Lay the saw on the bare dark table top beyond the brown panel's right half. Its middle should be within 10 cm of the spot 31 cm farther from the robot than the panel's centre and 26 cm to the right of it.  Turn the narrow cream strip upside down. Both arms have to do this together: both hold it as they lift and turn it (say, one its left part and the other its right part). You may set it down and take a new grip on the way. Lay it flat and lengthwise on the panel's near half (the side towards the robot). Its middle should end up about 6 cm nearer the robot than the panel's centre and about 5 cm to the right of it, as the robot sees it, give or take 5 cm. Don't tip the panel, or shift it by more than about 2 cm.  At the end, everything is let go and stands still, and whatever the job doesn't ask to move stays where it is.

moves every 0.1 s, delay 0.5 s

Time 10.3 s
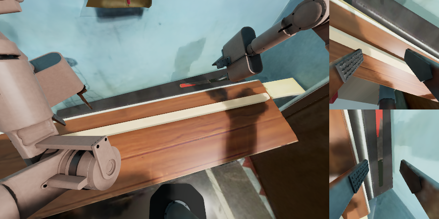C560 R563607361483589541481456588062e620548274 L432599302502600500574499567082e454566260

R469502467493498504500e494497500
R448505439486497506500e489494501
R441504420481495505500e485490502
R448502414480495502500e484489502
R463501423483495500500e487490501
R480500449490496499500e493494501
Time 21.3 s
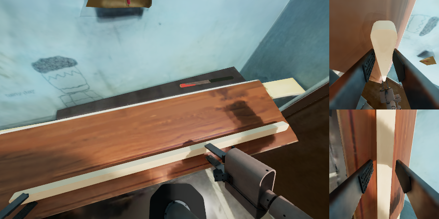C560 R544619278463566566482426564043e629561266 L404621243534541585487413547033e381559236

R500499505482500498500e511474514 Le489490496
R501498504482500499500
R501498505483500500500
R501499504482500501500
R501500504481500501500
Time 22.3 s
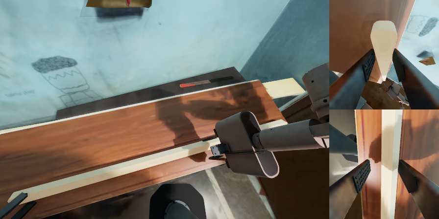C560 R544618279472595511473481594054e636542277 L404620243534541585487413547033e377555235

R500501501488502501500
R500501500489501500495
R500502501489501500495 Le494495497
R499501501488501501500 Le494494497
R500501500492501500500
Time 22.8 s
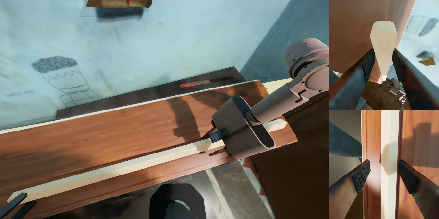C560 R544618281470594488474504596054e636543277 L404620243534541585487413547033e375554234

R499500500492502500492
R499501500489501501492
R500501500488502501500
R499500499492501500500
R499501500492501500492
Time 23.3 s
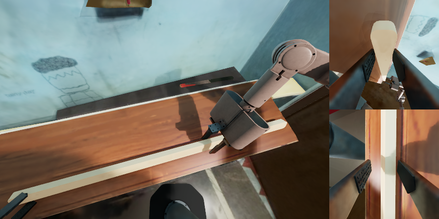C560 R544619282469590470475523594051e632544276 L404620243534541585487413547033e374553234

R499501500490502500492
R499501501488503500500
R499500500493501500500 Le496496498
R498499499497501500463 Le496496498
R499499499500500500463
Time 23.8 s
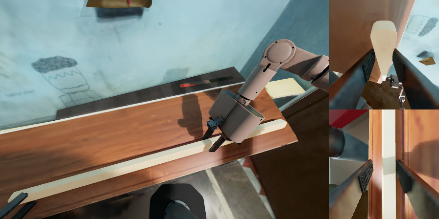C560 R544620282467583455476539589042e625544276 L404620243534541585487413547033e374552233

R500499500500500500479
R500500500500500500479
R500500500500500500479
hold
hold
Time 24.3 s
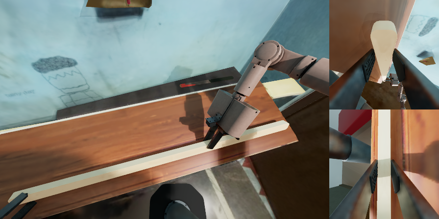C560 R544620283466577447478549585022e616542276 L404620243534541585487413547033e373551233

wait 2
L500499500500500500506
L500498500
L500497499500500501514
L501496498
L501495496492500498500
L501494495484500496496
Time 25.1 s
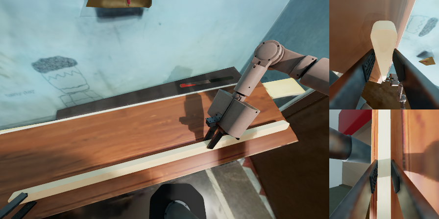C560 R544620283466577447478549585022e617542276 L404620243534541585487413547033e373551233

L499494499482501496500
L498496503483501496500
L498496505484500497508
L498496508484500497508
L499498507483501496508
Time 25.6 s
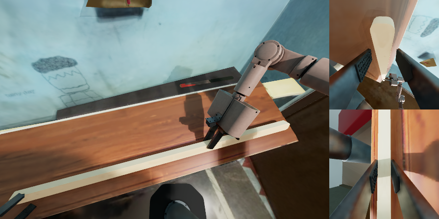C560 R544620283466578447479549585022e617542276 L405619242535544583485416551047e372549234

L500497509484502497505e536482545
L500498507484502497500e545494547
L501499506483503496500
L500499505483503496500
L500500505483503497500e555514533
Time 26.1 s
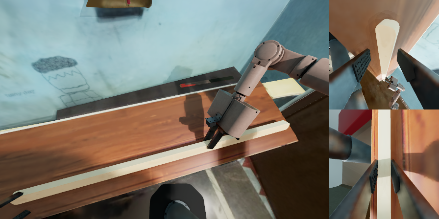C560 R544620283466578447479549585022e617542276 L404617241540569561477443579053e371522248

L500501504483503497500e550515525
L500501503482504496500
L500501503482503496500
L500502503483503496500e532517508
L499502503483503495495e529525504
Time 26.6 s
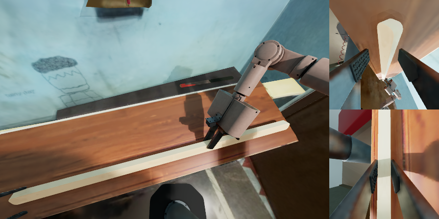C560 R544620283466578447479549585022e617542276 L404617243547581536472476593056e392519268

L500503501482503495495
L500503501482502496490
L500503501483502496491e511524496
L499503501483502495488e506530492
L499504499482502495490
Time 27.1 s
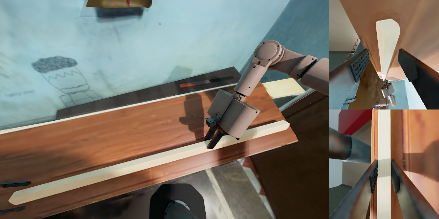C560 R544620283466578447479549585022e617542276 L404617245554584510472507596056e410523277

L499502499490502497460
L499501500499502499462
L499500499500501500479
L499500500500501500479
L499500500501501500479
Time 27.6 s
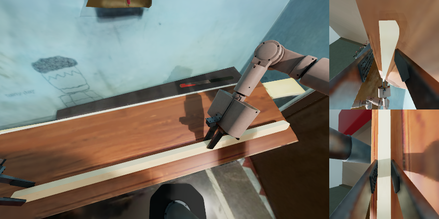C560 R544620283466578447479549585022e617542276 L404618246562575479475545586040e417535275

R500496501508500502490 L499495500508500502490
R499491502515500504490 L499490502516500504490
R501490501518499505490 L500489503518500505490e509504501
R503491502518500504490 L500490503518500505490e508512497
R503493502518500504490 L499493502518500505490
R502495503518500505490e531508493 L499495503518500505490
R502499503518500505490e528509492 L499498503518500505490e495514493
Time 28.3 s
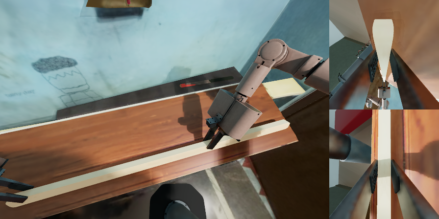C560 R543618282465581452477542588022e623543276 L404618245562576480476543587022e417536275

R501501503518500504490 L499500503518500504490e494520489
R500502503518500504490 L499502501518500504490
R501503503518500505490 L498503502518500505490
R501503503518500505490 L498502503518500505490
R501503503518500504490 L498501503518500505490
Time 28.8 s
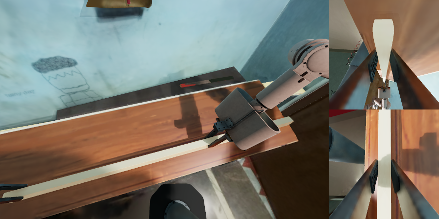C560 R543614284457588481475509596022e642546274 L403613247555584507474509596022e418538275

R500502502518500504490 L499501503518500505490
R500503503518500504490 L498502503518499505490
R500504503518500505490 L498503502518499505490
R500503503518500505490 L498503502518500505490e473505484
R500504499518500505490e508499497 L498503500518500505490e471504481
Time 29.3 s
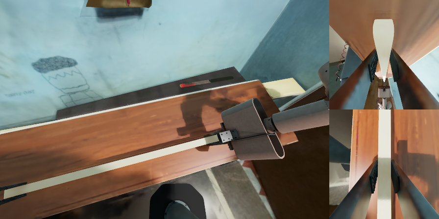C560 R543615286449586510476474594022e654550270 L403614249548581535475475593022e412545269

R501505497518499504490e495467525 L498502500518499504490
R501504497519498504490 L499504497518499504490
R499503498519498503490 L499505497518499504490
R497502499519499504490 L499506497517499504490e480514473
R499504497511499502490e503524483 L498503498510499503490e481500484
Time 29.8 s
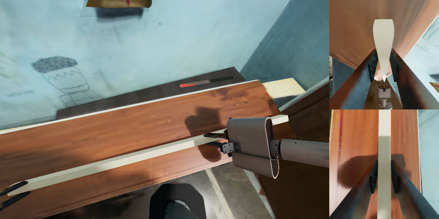C560 R543616288443573538480443580022e659557263 L403615250541569560479443579022e402551261

R500503496e503511492 L497500499e487494495
R500503499508500502490 L499501500508500502490
R500504500508500502490 L499504500508500502490
R501507497 L499506498
R501503499500500500507 L500502500500500500507e492494499
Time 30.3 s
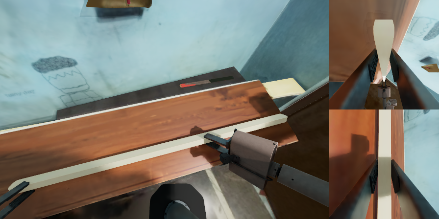C560 R543618287437553557485420558022e656553267 L403618250536549579484420557022e393559249

Re497497504 Le492492500
Re497496505
hold
hold
R500500499501499499514 L500500500500500500514
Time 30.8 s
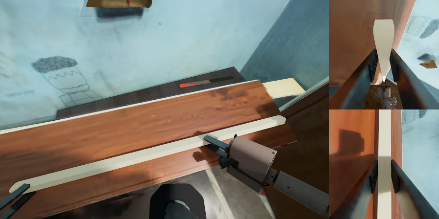C560 R543619287436547561487415551022e657559262 L403619249535544583486415551022e390560244

R500500498 L500500498
R501499495 L501500494
R502499492500500500494 L502499491500500500495e489497493
R502499490 L503498491e487494492
R502498489499500500504e496498503 L502497490500499499504
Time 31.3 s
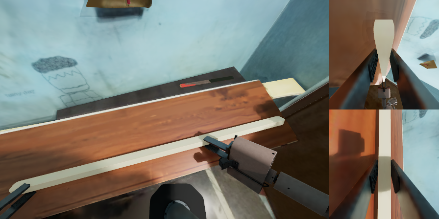C560 R543620287436547561487415551026e656559263 L403619249535544583486415551026e388558244

R501490490501499503515e480481522 L500491490500500500514
R498483491504498505512 L499484490500500500511
R493470494508495507515 L495472494500500500515e480479498
R490460495510494511512e412441539 L492464496499500500513e475468500
R489472495508494506500 L493476499
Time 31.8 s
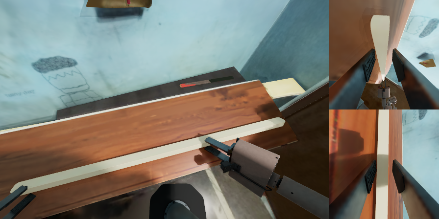C560 R544619284436547561486415551033e654557264 L404618247535543583486415550034e384557242

R493490497504496500500 L497493500
hold
Re504501500
Re505502499
Re505502499
